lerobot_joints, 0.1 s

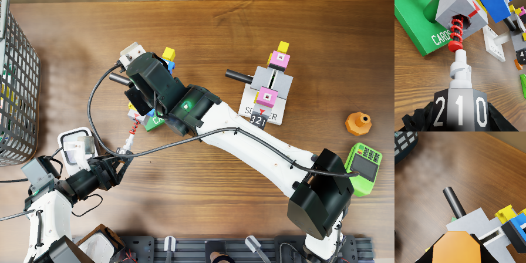R joints 51 114 99 -26 8 7, 373 173 216, 58 50 -64, 65 -76 0, 20. L joints 39 68 21 -32 66 26, 222 226 98, 63 -66 -39, -23 -65 72, 40. Camera 30 32 906, 30 1 -95, 0 -100 -1
{"right_j1.pos": 51.2, "right_j2.pos": 114.0, "right_j3.pos": 99.4, "right_j4.pos": -25.7, "right_j5.pos": 8.3, "right_j6.pos": 6.8, "right_grip.pos": 19, "left_j1.pos": 39.0, "left_j2.pos": 68.3, "left_j3.pos": 20.6, "left_j4.pos": -32.4, "left_j5.pos": 65.8, "left_j6.pos": 25.8, "left_grip.pos": 39}

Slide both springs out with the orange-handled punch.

{"right_j1.pos": 51.4, "right_j2.pos": 114.4, "right_j3.pos": 101.3, "right_j4.pos": -27.8, "right_j5.pos": 9.4, "right_j6.pos": 6.9, "right_grip.pos": 0, "left_j1.pos": 39.3, "left_j2.pos": 60.8, "left_j3.pos": 22.2, "left_j4.pos": -40.1, "left_j5.pos": 64.1, "left_j6.pos": 24.5, "left_grip.pos": 24}
